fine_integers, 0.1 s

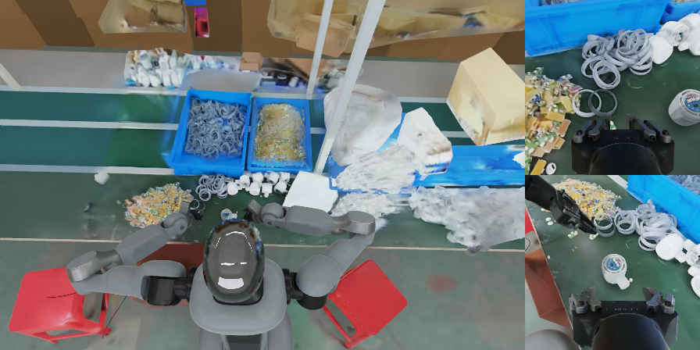R 417 46 92, 33 53 -78, 85 -52 0, 80. L 463 249 48, 59 -16 -79, -26 -96 0, 27. Camera -185 -48 1427, 54 -2 -84, 1 -100 2
41730,4555,9250,-23494,-13099,-8253,7997,46261,24938,4843,28671,-3809,9755,2698

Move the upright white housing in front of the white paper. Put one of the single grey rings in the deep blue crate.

42102,5037,9176,-23485,-13241,-8249,7956,46259,25050,4833,28701,-3803,9770,2625
